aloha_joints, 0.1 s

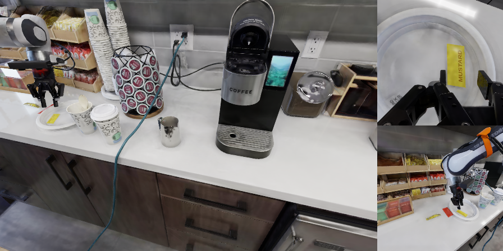R joints 11 47 14 -81 -10 102 3, 565 219 60, -40 -16 -90, -39 92 1, 46. Camera 78 -567 478, 76 24 -61, 29 -96 0
[0.193, 0.815, 0.237, -1.408, -0.176, 1.777, 0.057, 0.53]

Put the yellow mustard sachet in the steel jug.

[0.198, 0.844, 0.231, -1.368, -0.182, 1.756, 0.065, 0.52]
